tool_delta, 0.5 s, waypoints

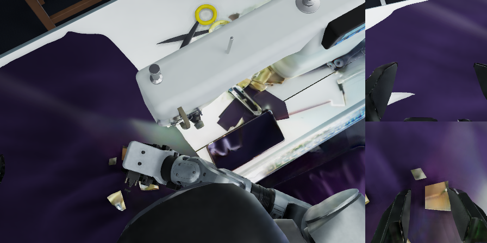R -107 695 95, -79 57 24, 29 0 96, 39. L -368 616 76, -10 61 78, 99 -4 15, 82. Camera 723, 0 97 24, 100 0 0

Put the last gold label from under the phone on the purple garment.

R499497451502500498501 L500500500500500500500
